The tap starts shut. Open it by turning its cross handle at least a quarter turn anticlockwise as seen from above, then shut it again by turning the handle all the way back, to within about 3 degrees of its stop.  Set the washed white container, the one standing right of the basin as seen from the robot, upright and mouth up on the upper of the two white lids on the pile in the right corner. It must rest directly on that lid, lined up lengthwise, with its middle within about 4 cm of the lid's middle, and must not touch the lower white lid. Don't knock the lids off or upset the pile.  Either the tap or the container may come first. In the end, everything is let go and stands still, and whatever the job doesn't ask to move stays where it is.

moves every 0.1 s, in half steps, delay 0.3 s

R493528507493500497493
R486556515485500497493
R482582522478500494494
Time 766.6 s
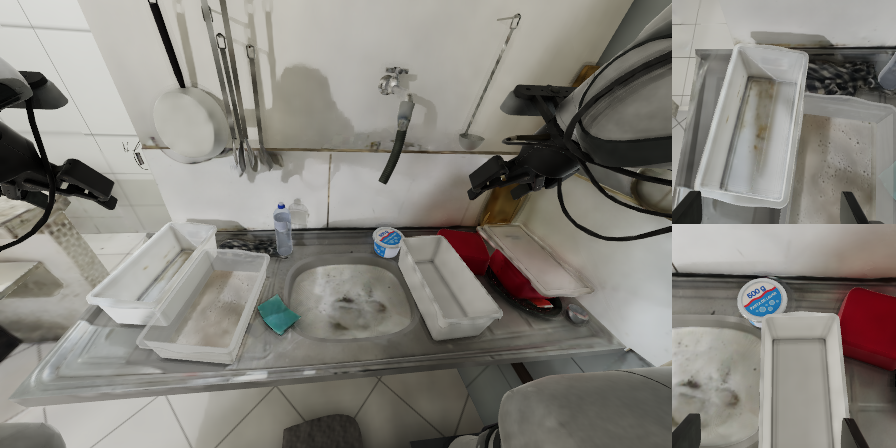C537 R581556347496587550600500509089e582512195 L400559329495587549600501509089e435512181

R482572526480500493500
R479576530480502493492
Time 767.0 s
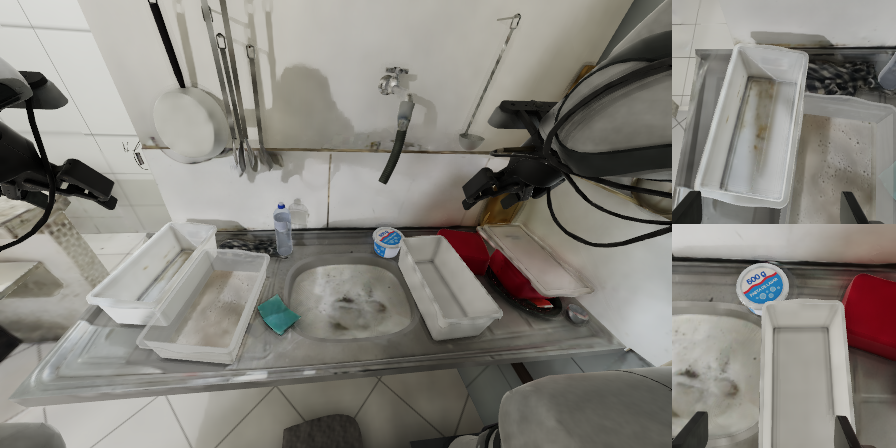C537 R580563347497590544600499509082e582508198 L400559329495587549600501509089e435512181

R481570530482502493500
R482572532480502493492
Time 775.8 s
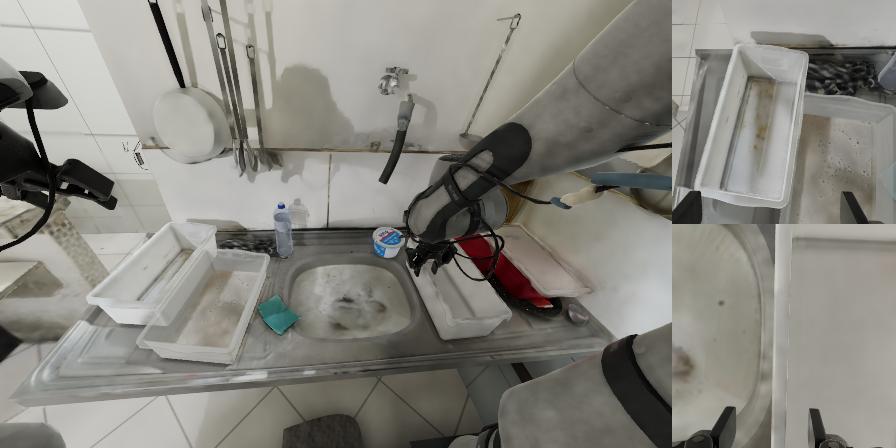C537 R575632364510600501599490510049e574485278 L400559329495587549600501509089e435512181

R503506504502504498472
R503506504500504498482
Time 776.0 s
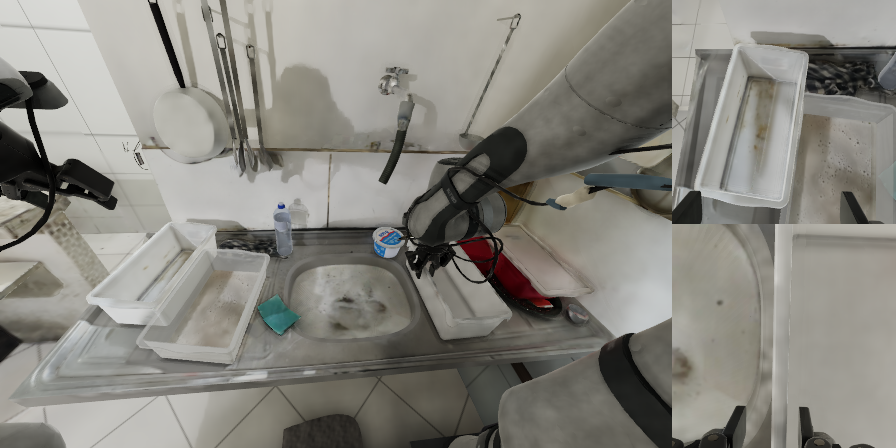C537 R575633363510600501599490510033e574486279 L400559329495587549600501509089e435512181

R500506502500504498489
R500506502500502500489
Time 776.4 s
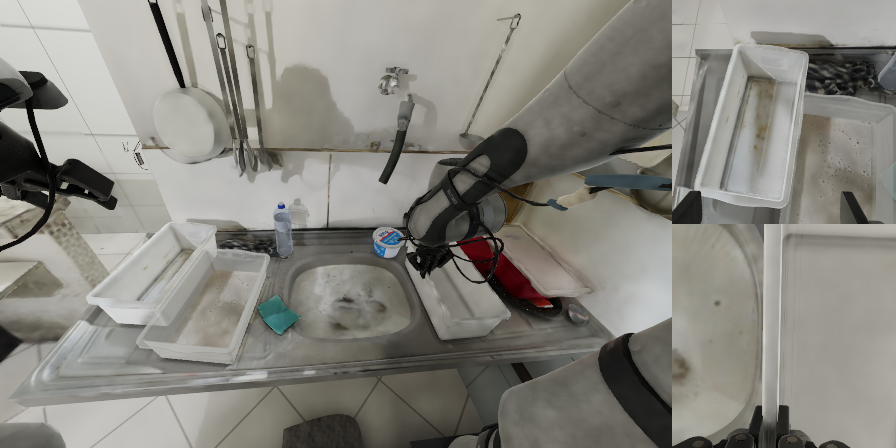C537 R576634364510599501599490510012e574486279 L400559329495587549600501509089e435512181

R498506502
R498506502
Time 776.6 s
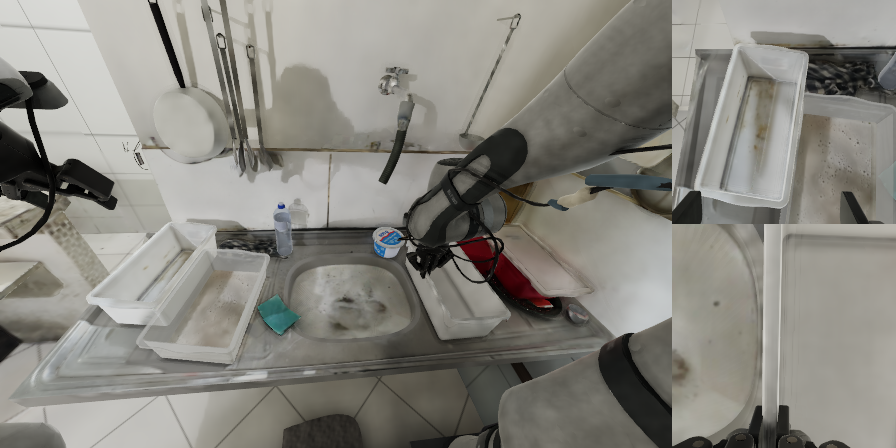C537 R576634364511599501599489509012e574486279 L400559329495587549600501509089e435512181

R498506502
R496468499
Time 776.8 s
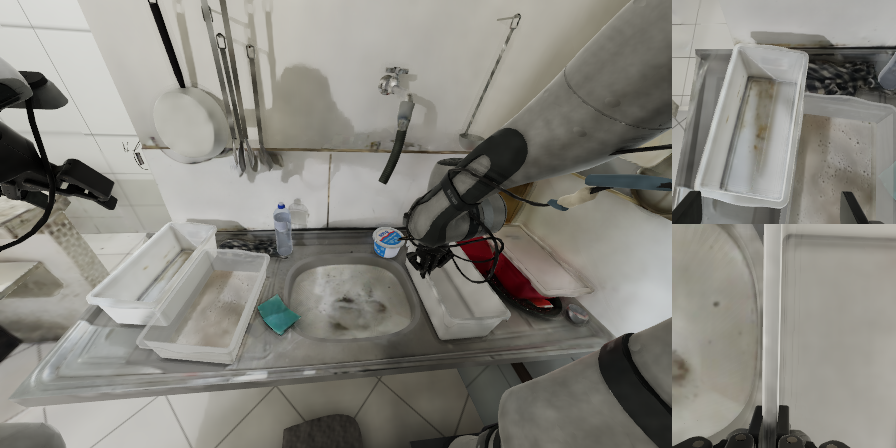C537 R576634364511599501599489509012e574486279 L400559329495587549600501509089e435512181

R491432498
R491394496
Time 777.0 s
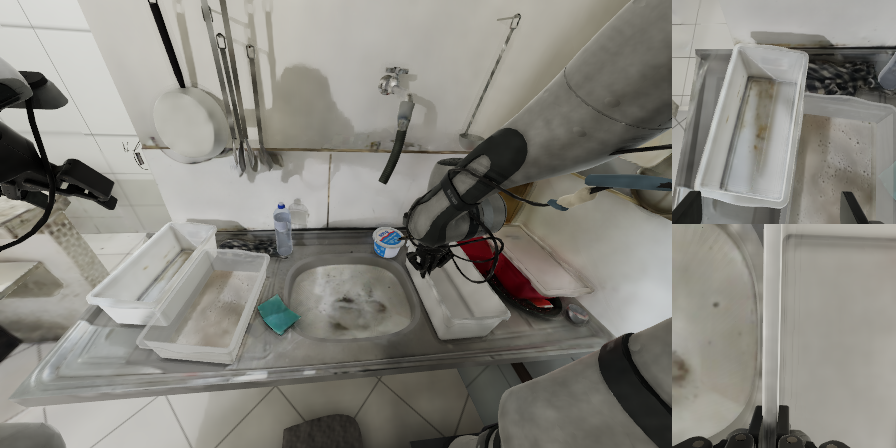C537 R576634364511599501599489508012e574486279 L400559329495587549600501509089e435512181

R488360490
R498342488
R506338487
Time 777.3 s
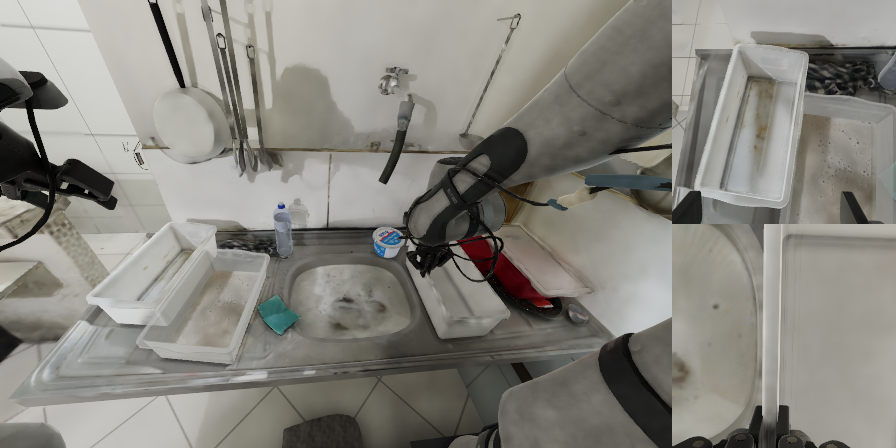C537 R576632364511599501599489508012e574485278 L400559329495587549600501509089e435512181

R526346489
R542356494498496502490
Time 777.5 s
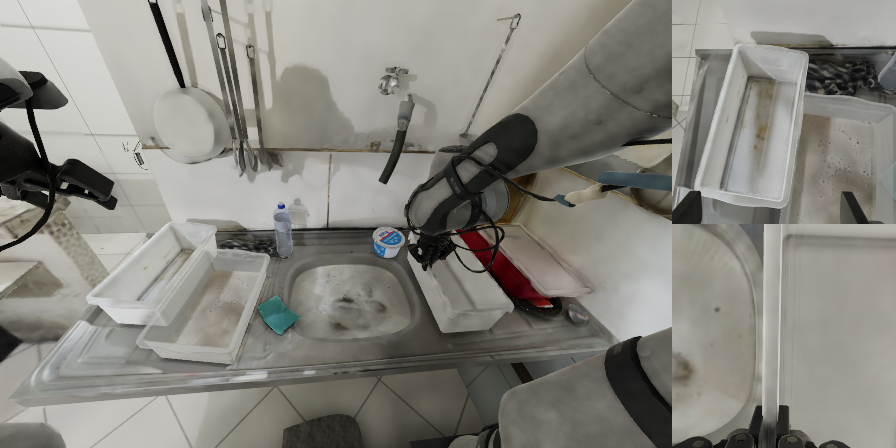C537 R576625366512599501599488507012e574484274 L400559329495587549600501509089e435512181

R535396491498494502490
R520430486497494505490
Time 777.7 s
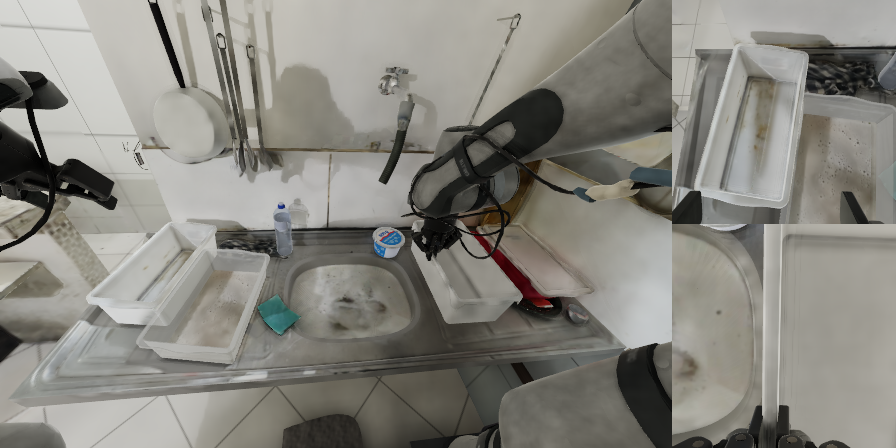C537 R577615366513599502599487506012e575483267 L400559329495587549600501509089e435512181

R505460481496494503490
R496474480494492503490
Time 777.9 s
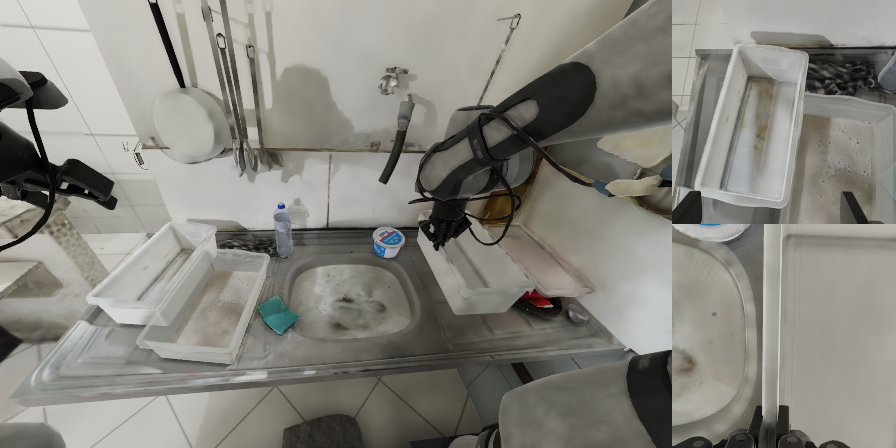C537 R580606367513599502599487505012e575483261 L400559329495587549600501509089e435512181

R494476481494492503490
R494476481494492503490
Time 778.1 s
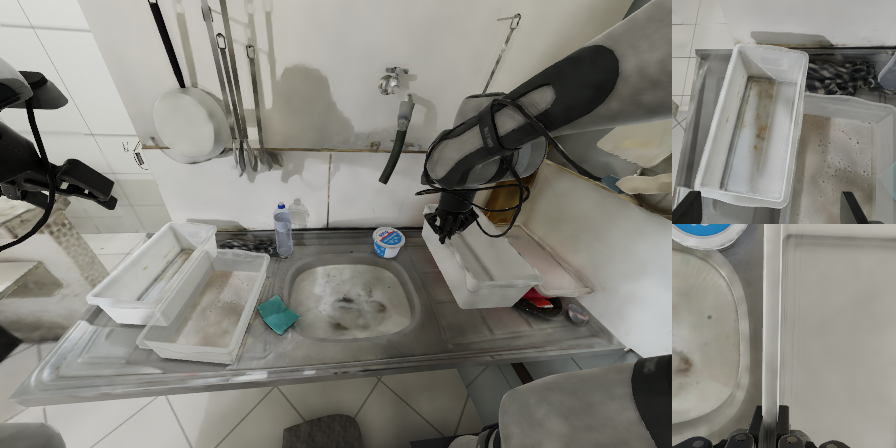C537 R582603368513599503599487504012e576483259 L400559329495587549600501509089e435512181

R495476485496494503490
R496478491
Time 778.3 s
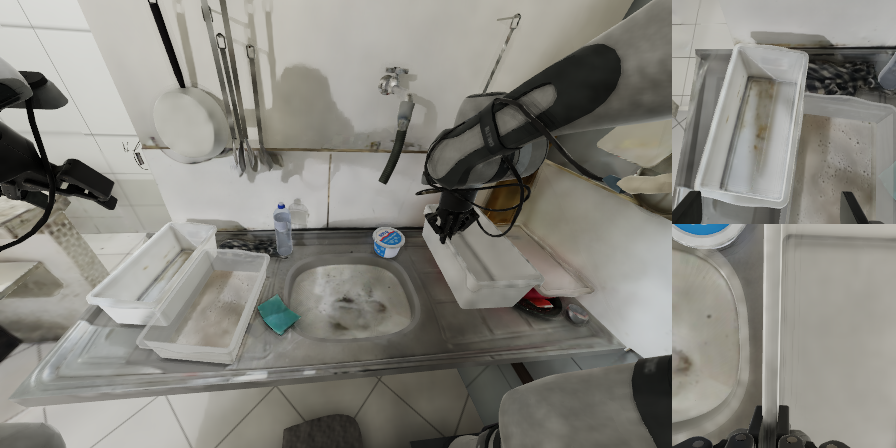C537 R582602368513599502599487505012e576483259 L400559329495587549600501509089e435512181

R499484494
R500494498
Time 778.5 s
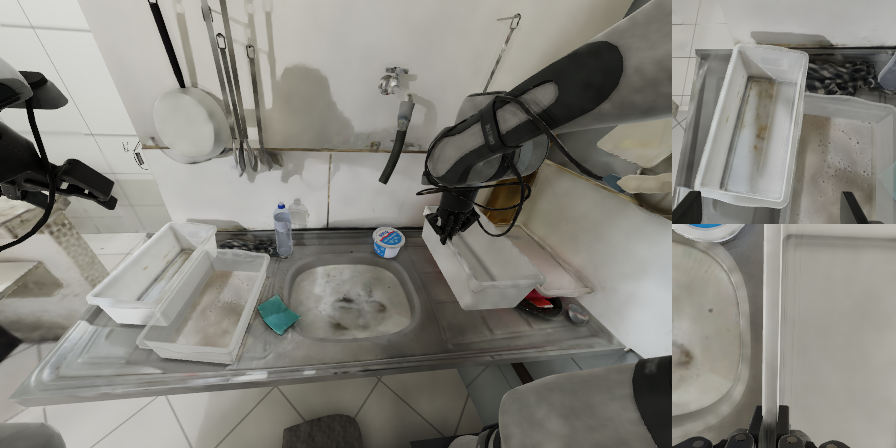C537 R582602366512599501599488506012e576482258 L400559329495587549600501509089e435512181

hold
R500506500
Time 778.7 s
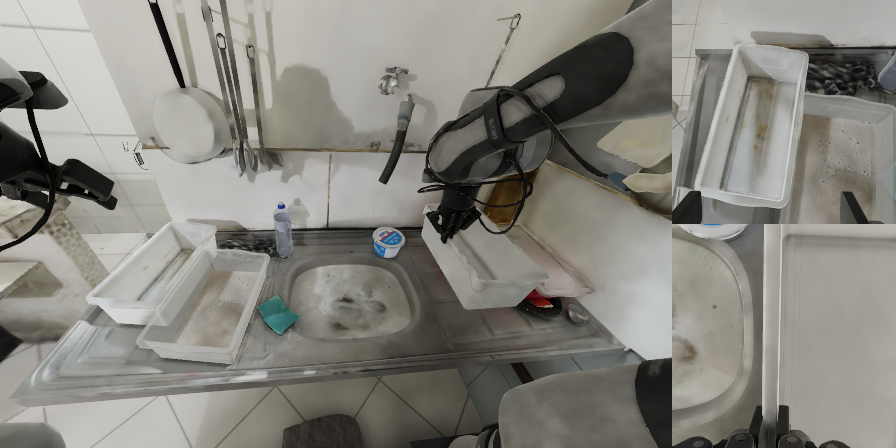C537 R582600366512599501599488508012e576482257 L400559329495587549600501509089e435512181

R500508500
R500508500
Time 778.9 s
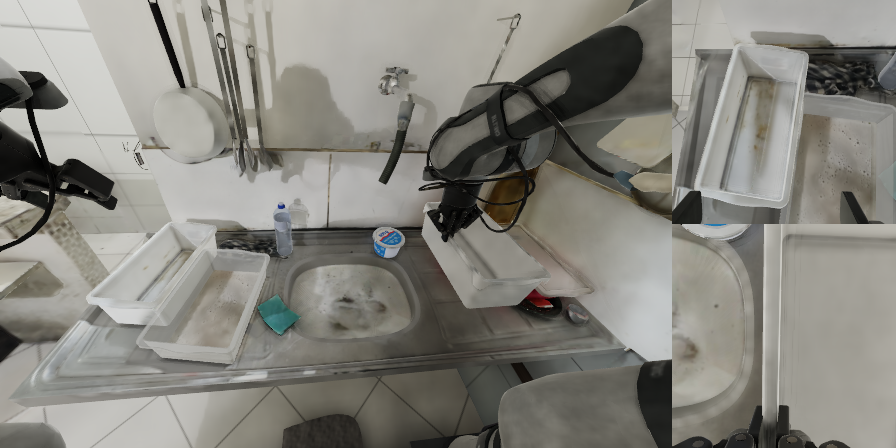C537 R582599365512599501599488508012e576483255 L400559329495587549600501509089e435512181

R500508500
R500506500
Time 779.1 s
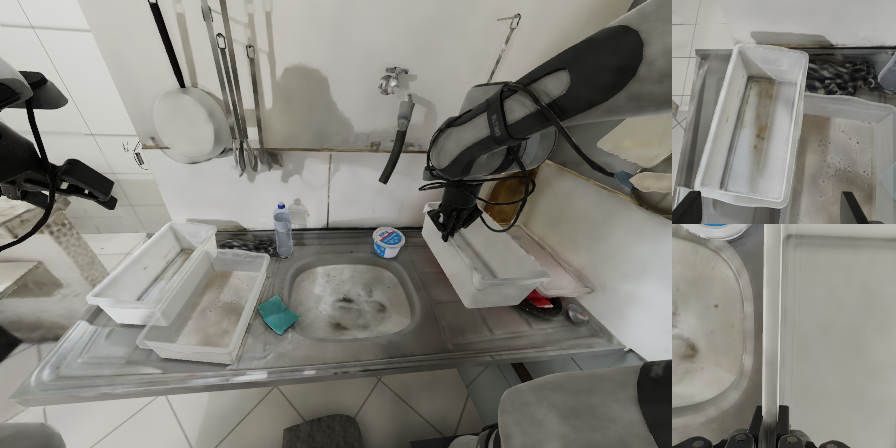C537 R582599365512599501599488508012e576482255 L400559329495587549600501509089e435512181

R500506500
R500504502
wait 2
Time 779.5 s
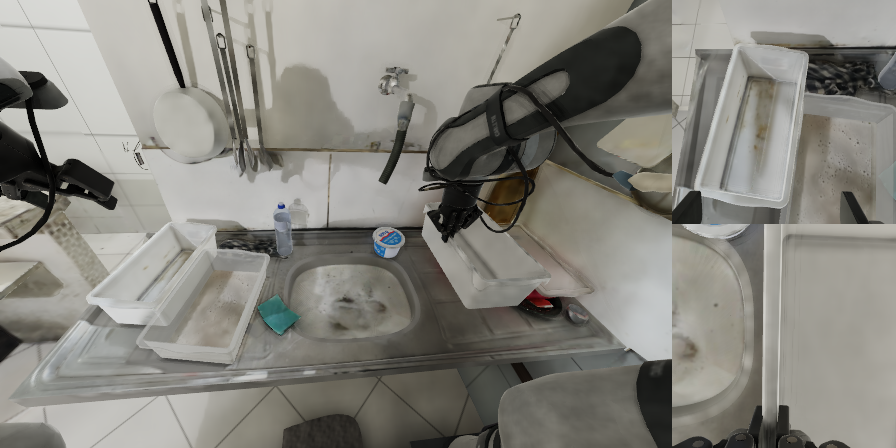C537 R582599365512599501599488508012e576482256 L400559329495587549600501509089e435512181

hold
hold
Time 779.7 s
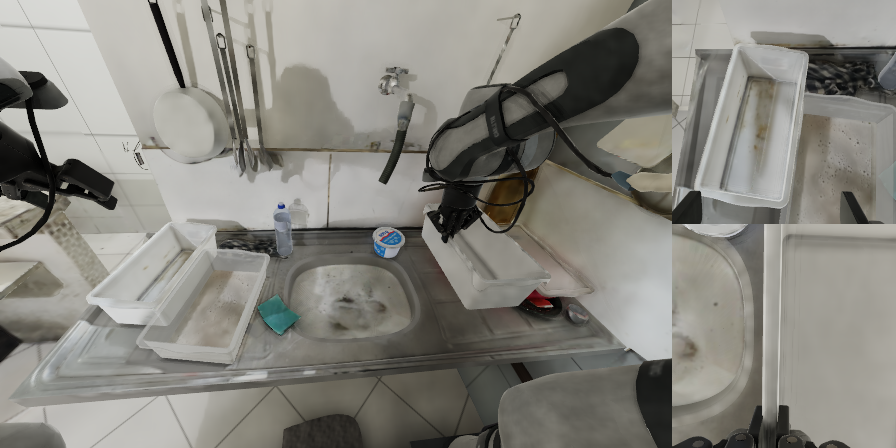C537 R582599365512599500599488508012e576482256 L400559329495587549600501509089e435512181

R529498511
R557496520
R582494527
R598492536504500499490
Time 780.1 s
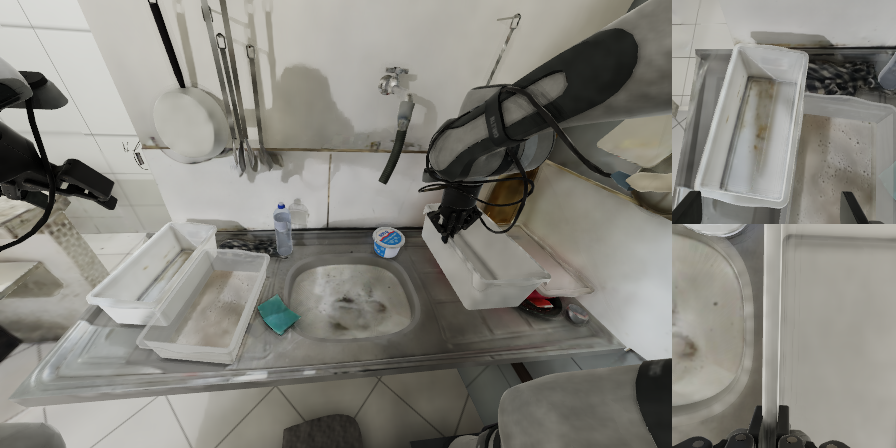C537 R582599365512599500599488508012e576482256 L400559329495587549600501509089e435512181

R603492542
R604492544
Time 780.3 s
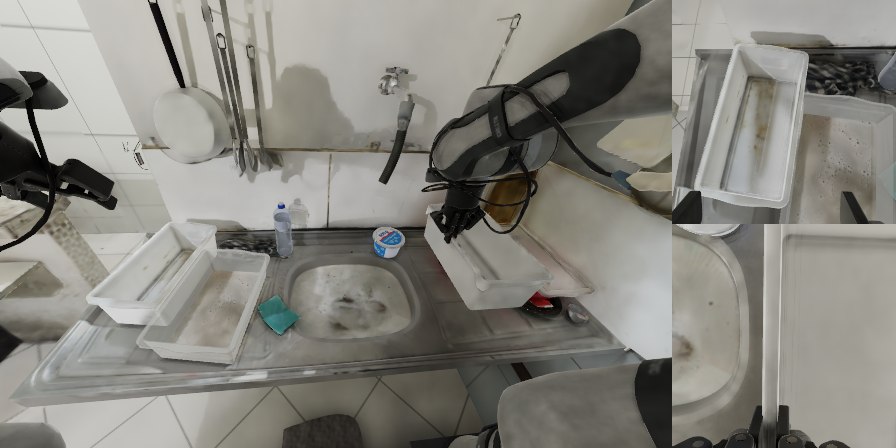C537 R585599365511599500599489507012e576482256 L400559329495587549600501509089e435512181

R602492544
R602494546503498495490
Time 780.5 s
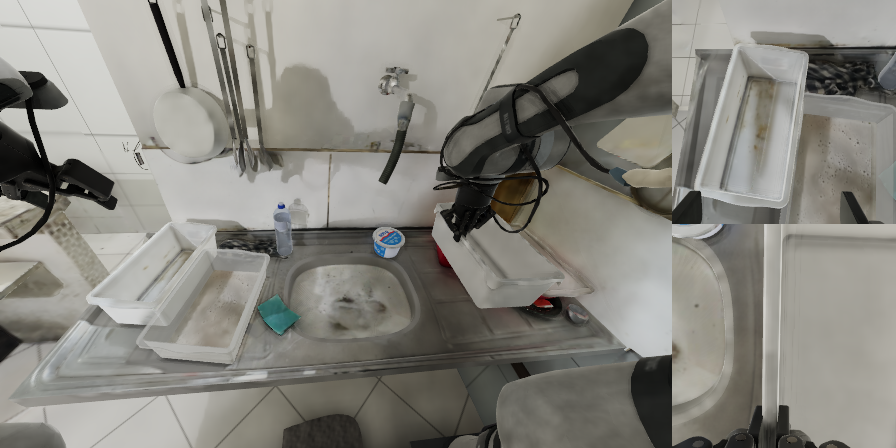C537 R592599367511599501599489506012e577483257 L400559329495587549600501509089e435512181

R602494546503498495490
R604494546503496493490
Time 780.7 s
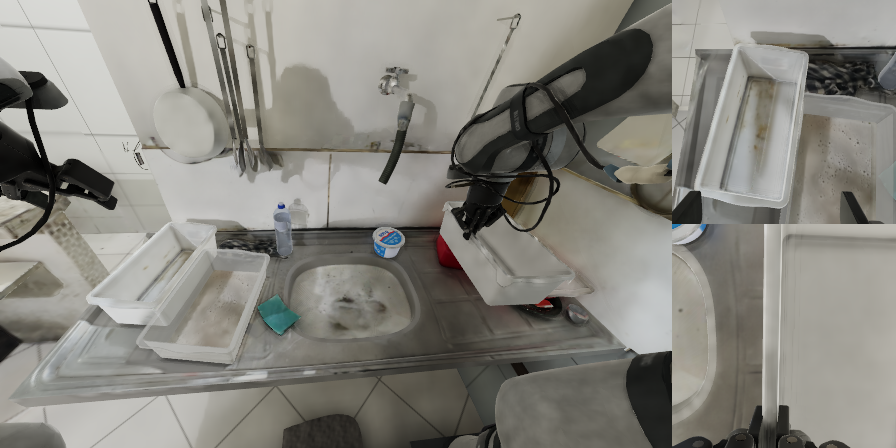C537 R599598368510599501599490506012e577483259 L400559329495587549600501509089e435512181

R604494546501496494490
R604494546501496496490
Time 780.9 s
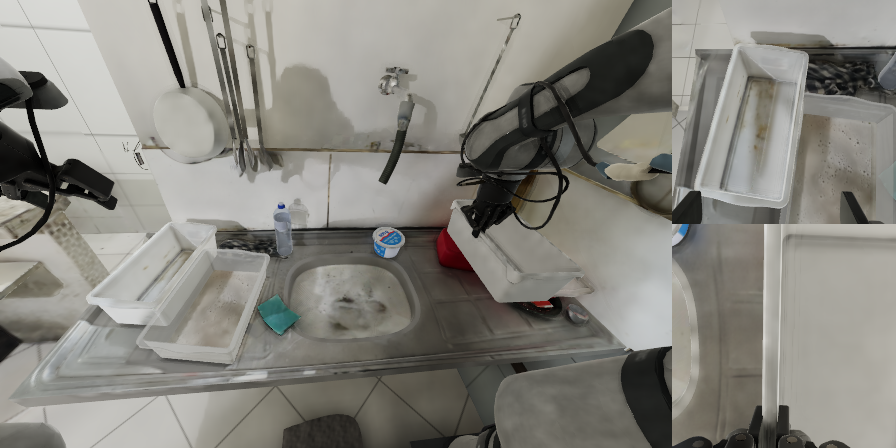C537 R606598371510599502599490505012e578483262 L400559329495587549600501509089e435512181

R606494545
R604494546501498496490
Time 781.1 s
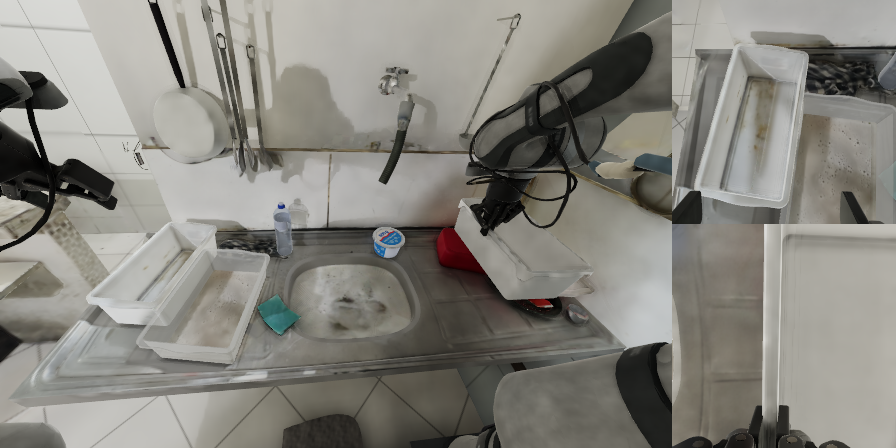C537 R613597373511599502599489505012e579483265 L400559329495587549600501509089e435512181

R604494546
R603494548
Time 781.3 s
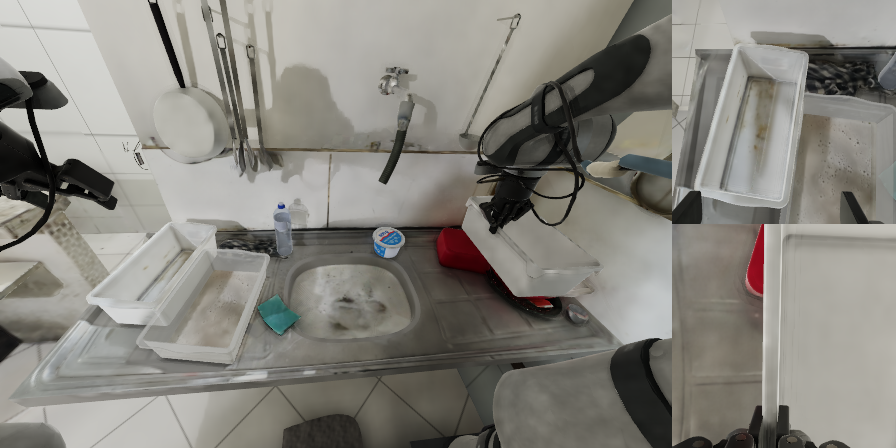C537 R621597375512599502599488505012e580483268 L400559329495587549600501509089e435512181

R603494548
R600494546502498498490
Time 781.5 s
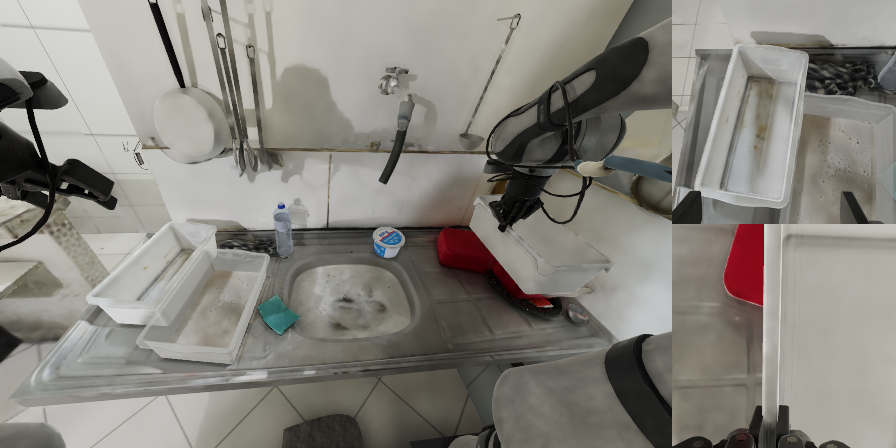C537 R628596376512599502599488505012e581484271 L400559329495587549600501509089e435512181

R594502543
R583510539
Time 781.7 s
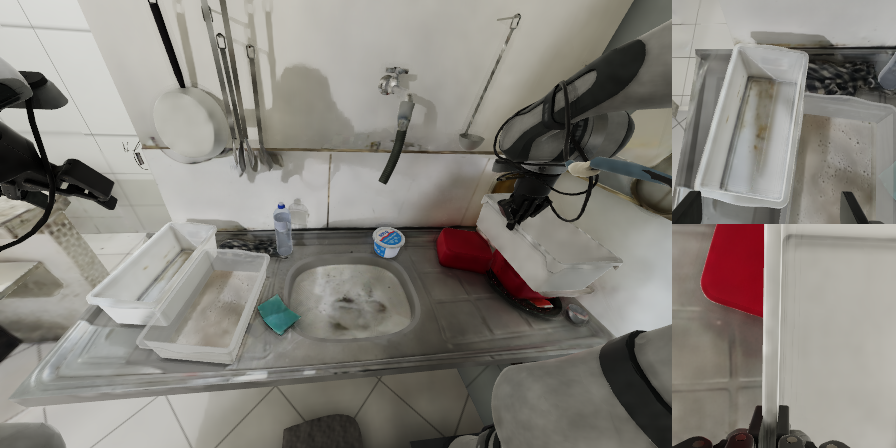C537 R635596379513599503599487505012e582485275 L400559329495587549600501509089e435512181

R565512533
R546522528
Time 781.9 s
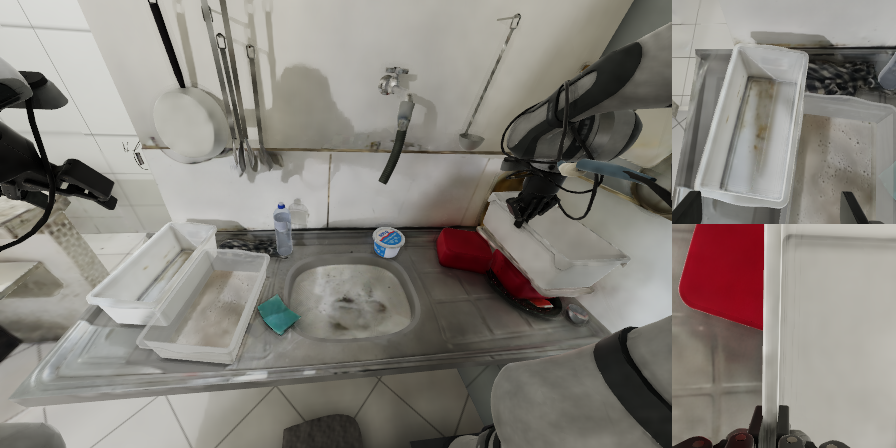C537 R642595381513599503599487505012e584486278 L400559329495587549600501509089e435512181

R533526524
R524528522
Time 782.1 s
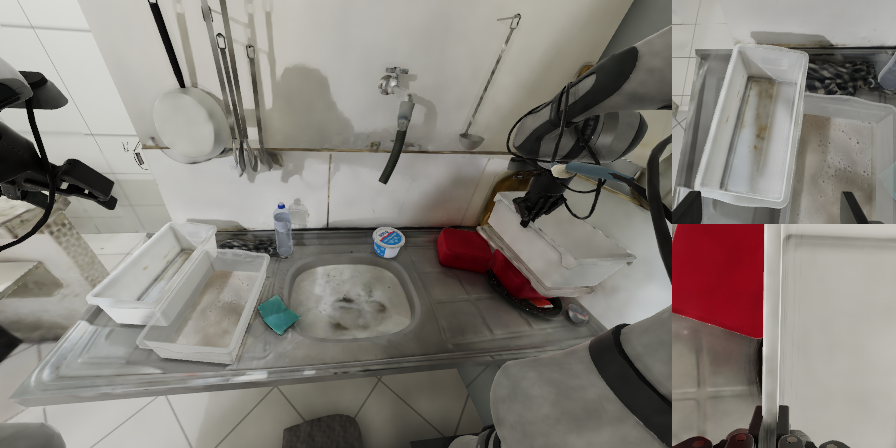C537 R647596382513599503599487504012e585487282 L400559329495587549600501509089e435512181

R520524519
R519520517
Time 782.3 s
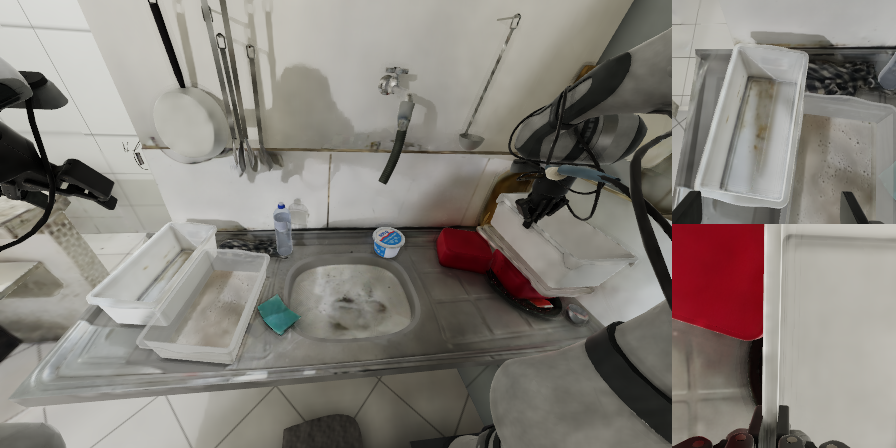C537 R650598383512599503599488504012e586488285 L400559329495587549600501509089e435512181

R519516517
R517514515
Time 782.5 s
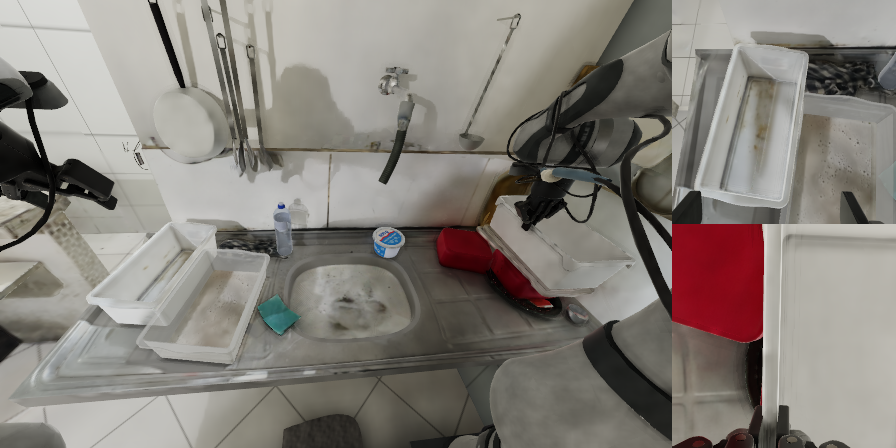C537 R651601384512599502599488505012e586489287 L400559329495587549600501509089e435512181

R515514515
R515512514
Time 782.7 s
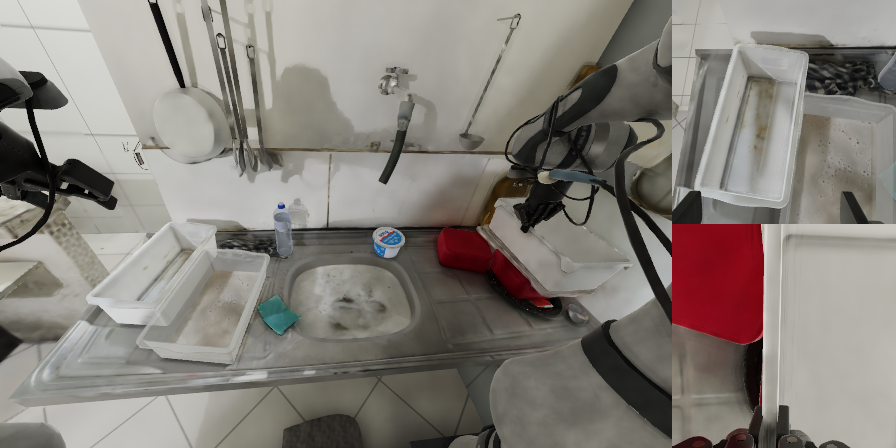C537 R651602384512599502599488505012e587490288 L400559329495587549600501509089e435512181

R513508514
R512504512
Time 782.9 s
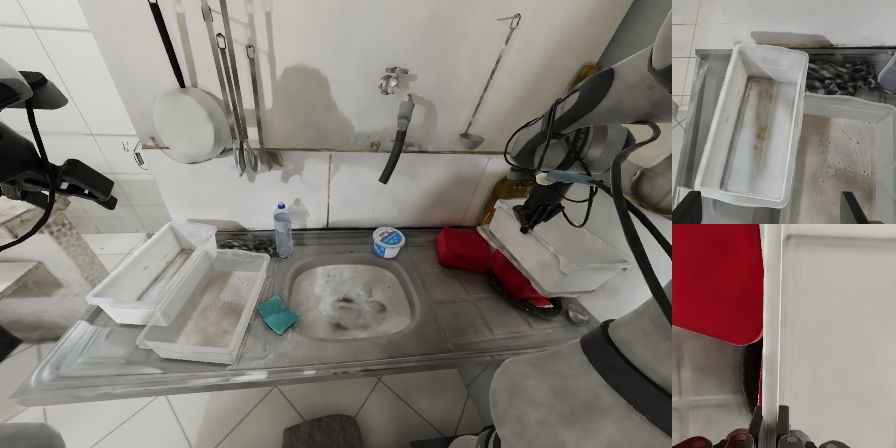C537 R652604384512599502599488505012e587490289 L400559329495587549600501509089e435512181

R512500512
R510498510
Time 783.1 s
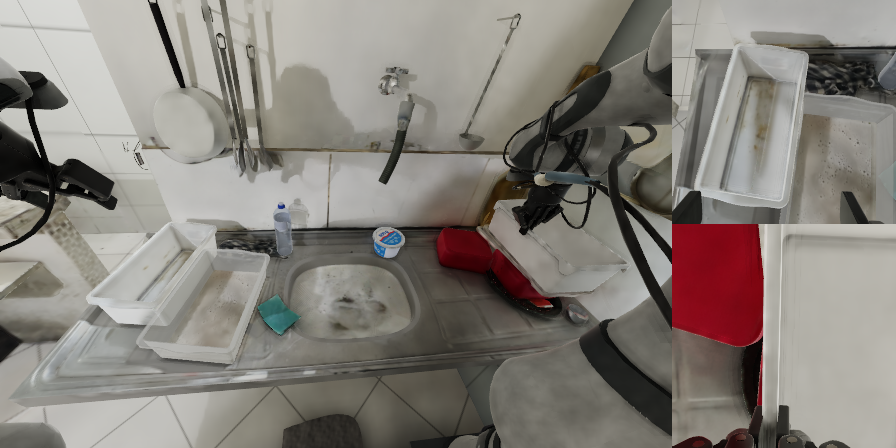C537 R652605384512599502599488505012e587490289 L400559329495587549600501509089e435512181

R510498510
R510498510
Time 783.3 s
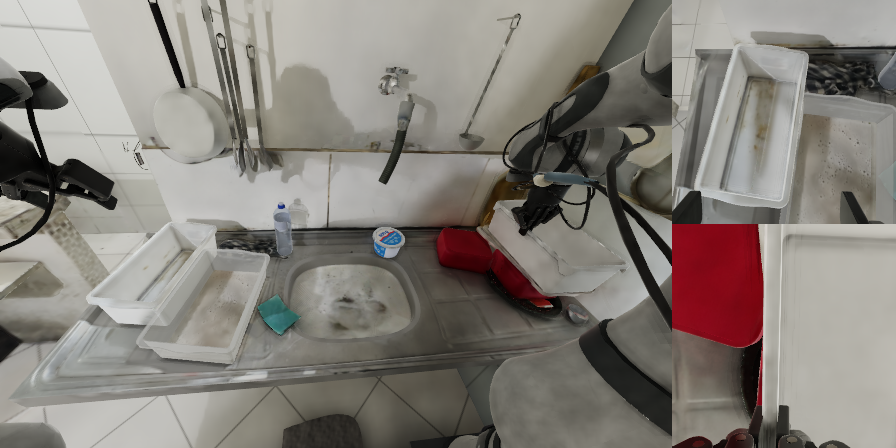C537 R652605385512599502599488505012e587490290 L400559329495587549600501509089e435512181

R510500508
R507500507
R503500506
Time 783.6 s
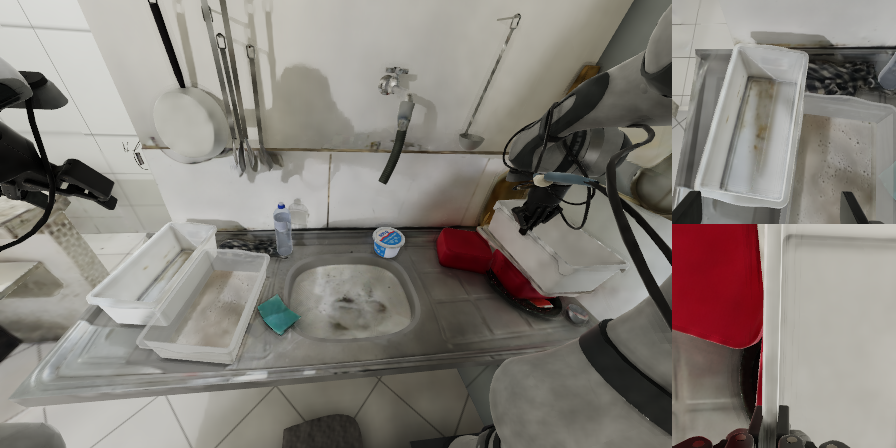C537 R652605385513599503599487505012e587490290 L400559329495587549600501509089e435512181

R501498504
R499498504
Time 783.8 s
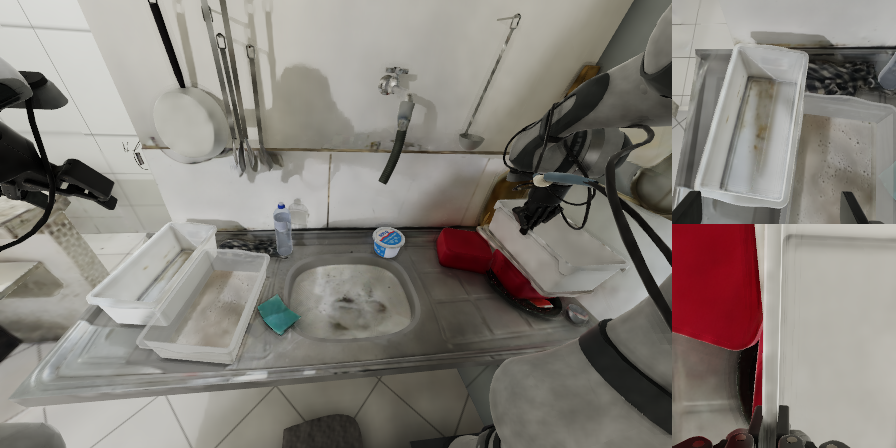C537 R653605385513599503599487505012e587491290 L400559329495587549600501509089e435512181

R496498503
hold
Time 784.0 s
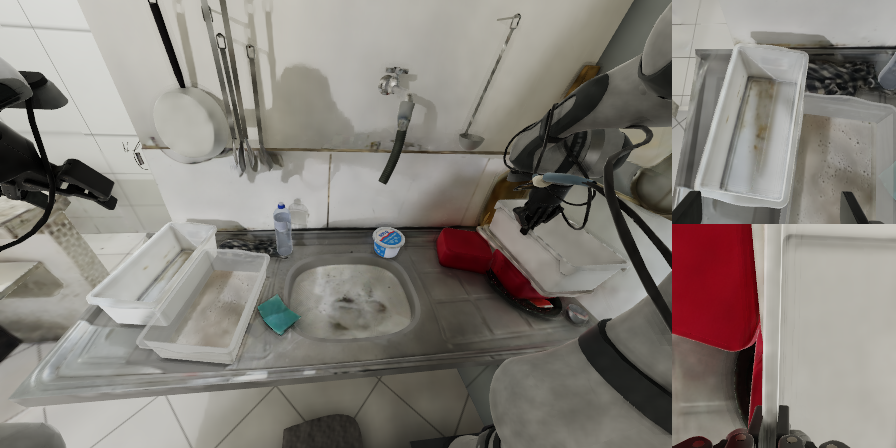C537 R654605386513599503599486506012e587491290 L400559329495587549600501509089e435512181

hold
hold
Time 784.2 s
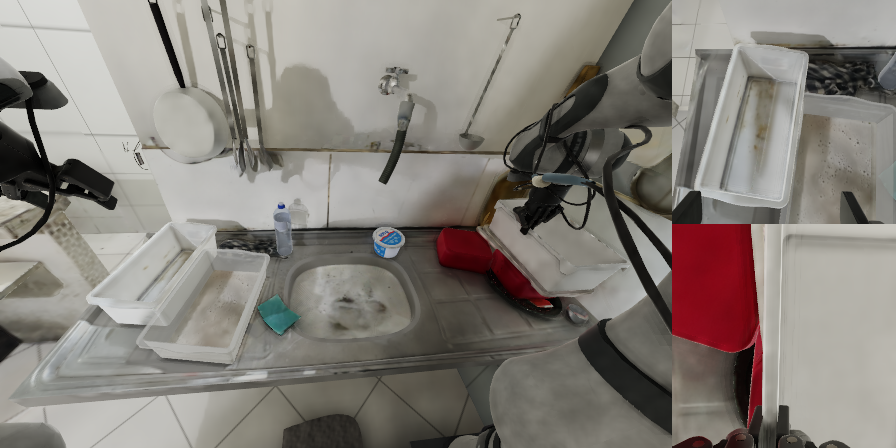C537 R654605386513599503599486506012e587491290 L400559329495587549600501509089e435512181

hold
hold
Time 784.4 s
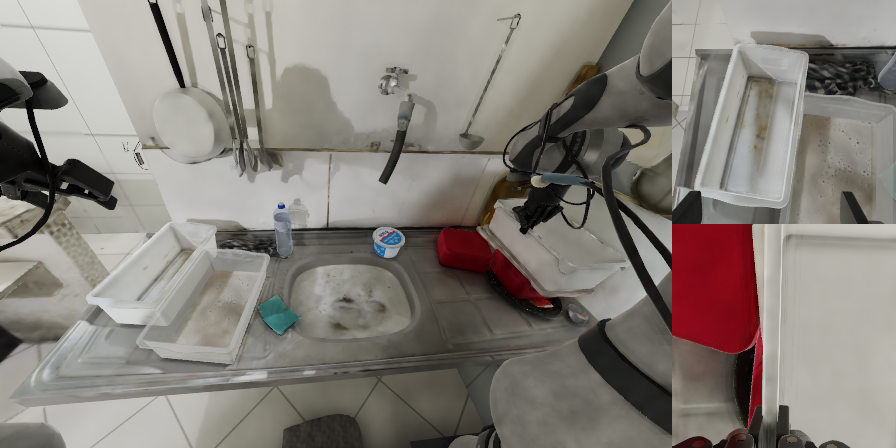C537 R653605386514599504599486506012e587491290 L400559329495587549600501509089e435512181

R500500498500502500533
R500500498500502500533
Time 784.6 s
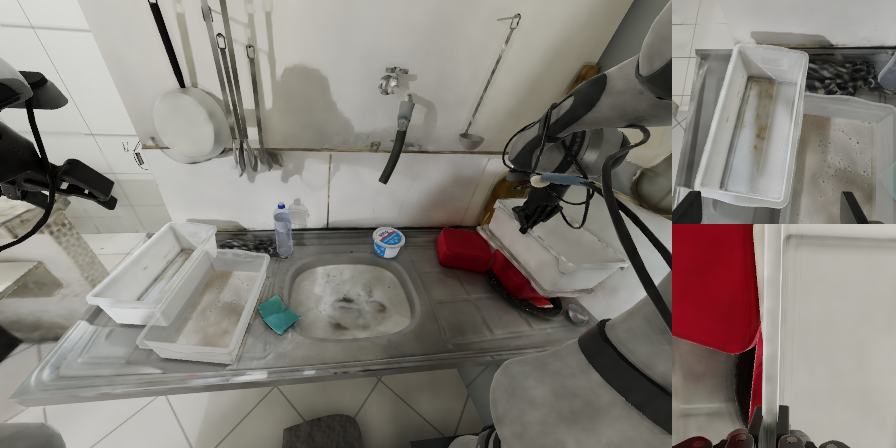C537 R653605386514599504599486506012e587491291 L400559329495587549600501509089e435512181

R500500498500502500531
R497502496500502500522
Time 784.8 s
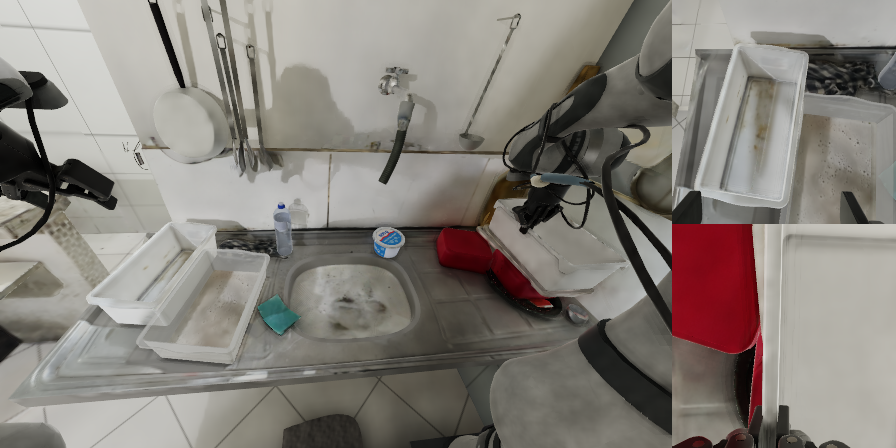C537 R653605386514599504599486506012e587491291 L400559329495587549600501509089e435512181

R495504495500502500513
R495504495
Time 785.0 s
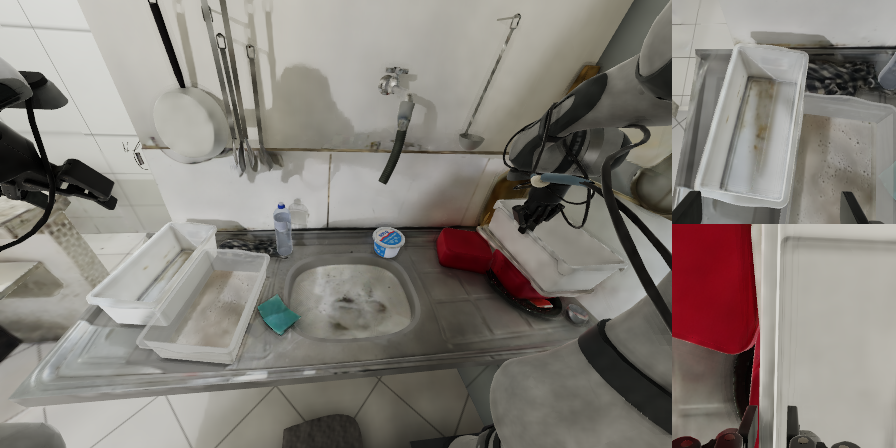C537 R654605386514599504599486506027e587491290 L400559329495587549600501509089e435512181

R495504495
R497504494
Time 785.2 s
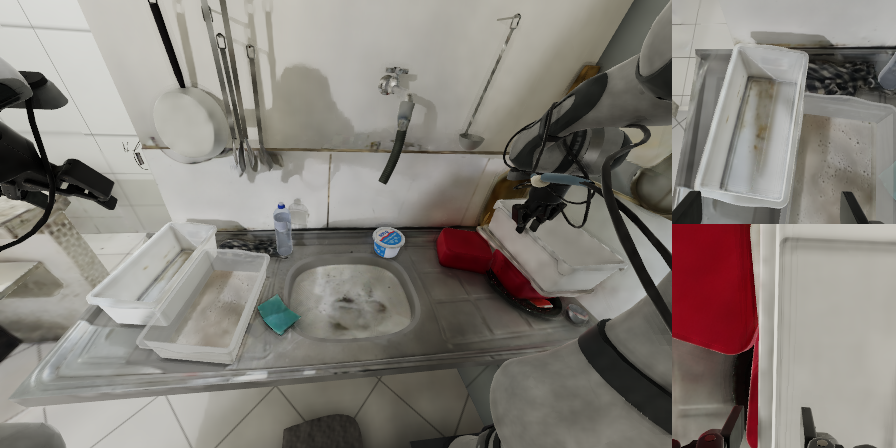C537 R654604387514599504599486506043e587491290 L400559329495587549600501509089e435512181

R497504494
R497504494
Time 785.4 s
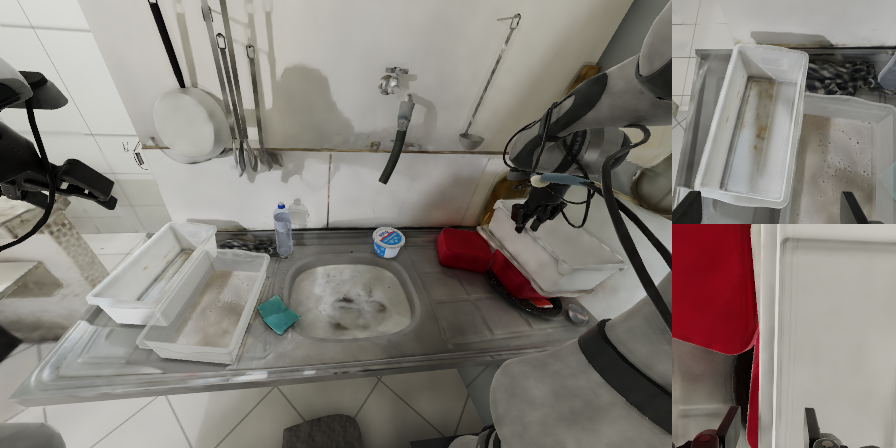C537 R654604387514599504599486506045e587491290 L400559329495587549600501509089e435512181

R497502496
hold
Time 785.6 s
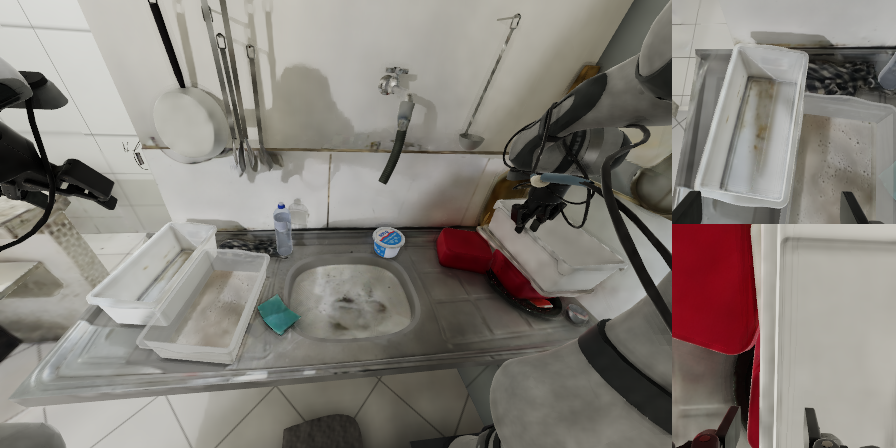C537 R654605386514599504599486505045e587491291 L400559329495587549600501509089e435512181

hold
R494450499
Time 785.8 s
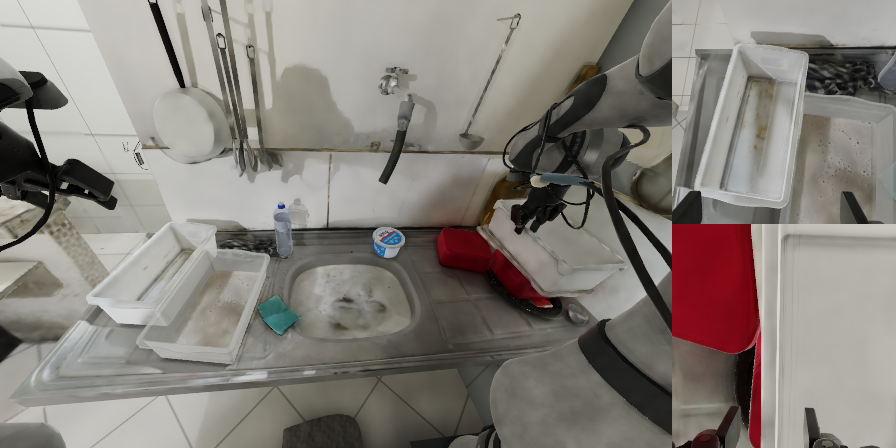C537 R653605386514599503599486505045e587491291 L400559329495587549600501509089e435512181

R487404496
R469366496502502500500
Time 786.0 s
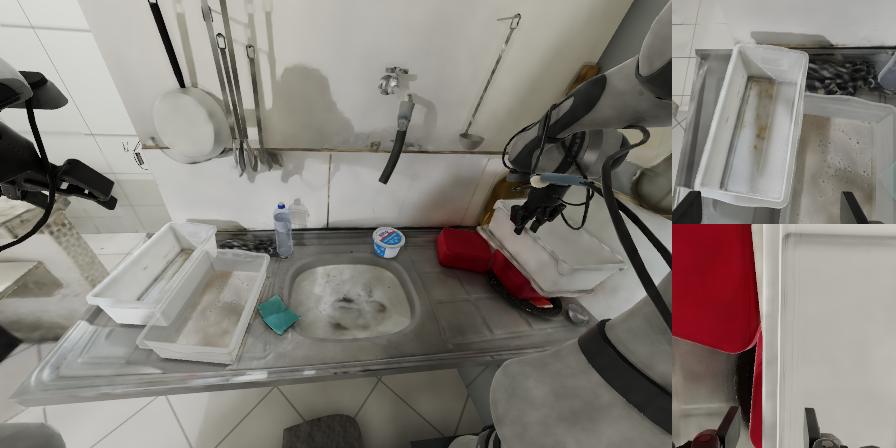C537 R653605386514599503599486505045e587491290 L400559329495587549600501509089e435512181

R454346492502504500500
R430348495506510499500
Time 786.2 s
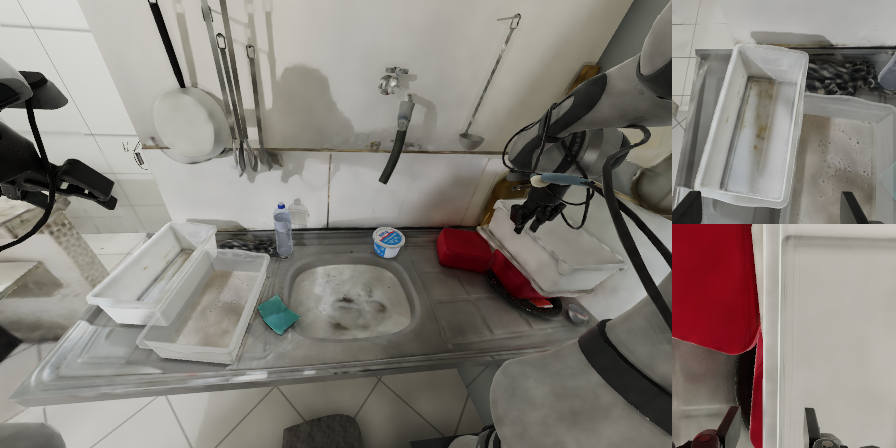C537 R653604386514599504599486505045e587490289 L400559329495587549600501509089e435512181

R412362498510514498500
R398374501512516498507
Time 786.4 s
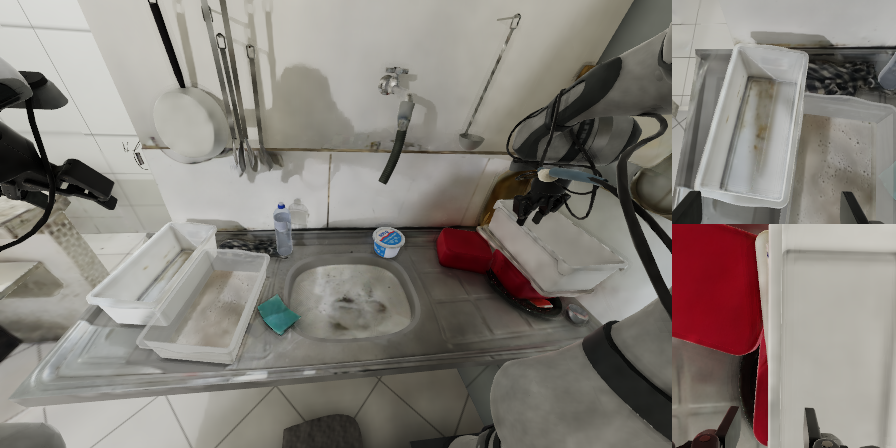C537 R651595387514599506599486504045e586488285 L400559329495587549600501509089e435512181

R392384500512518500507
R389388496512518500509
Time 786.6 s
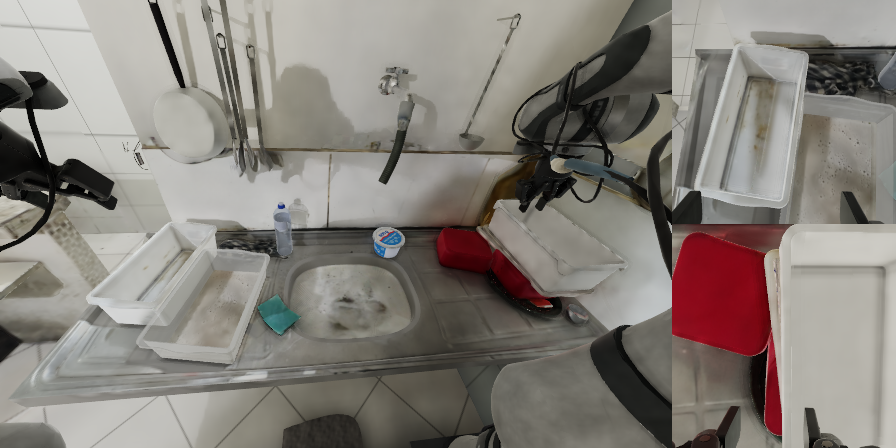C537 R646583388515598509599485501045e584486279 L400559329495587549600501509089e435512181

R391390494512518498500
R395390493512520498506
